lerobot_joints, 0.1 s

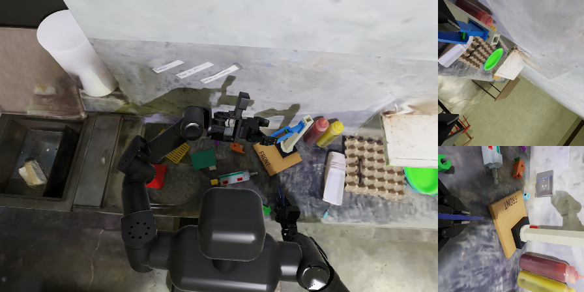R joints 61 -43 9 -126 -28 -6 -26, 245 -266 68, 86 7 -50, 8 -100 0, 6. L joints -55 25 -49 -103 103 46 2, 417 -158 437, 5 -98 -17, -81 -14 57, 107. Camera 37 29 1284, 34 2 -94, 8 -100 1
{"right_j1.pos": 60.7, "right_j2.pos": -43.2, "right_j3.pos": 9.1, "right_j4.pos": -125.6, "right_j5.pos": -28.1, "right_j6.pos": -6.0, "right_j7.pos": -25.7, "right_grip.pos": 6, "left_j1.pos": -55.3, "left_j2.pos": 24.8, "left_j3.pos": -49.5, "left_j4.pos": -102.8, "left_j5.pos": 103.0, "left_j6.pos": 46.3, "left_j7.pos": 2.0, "left_grip.pos": 100}

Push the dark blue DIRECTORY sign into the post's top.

{"right_j1.pos": 63.3, "right_j2.pos": -44.6, "right_j3.pos": 7.1, "right_j4.pos": -129.1, "right_j5.pos": -29.0, "right_j6.pos": -5.2, "right_j7.pos": -26.8, "right_grip.pos": 0, "left_j1.pos": -55.3, "left_j2.pos": 24.8, "left_j3.pos": -49.5, "left_j4.pos": -102.8, "left_j5.pos": 103.0, "left_j6.pos": 46.3, "left_j7.pos": 2.0, "left_grip.pos": 100}
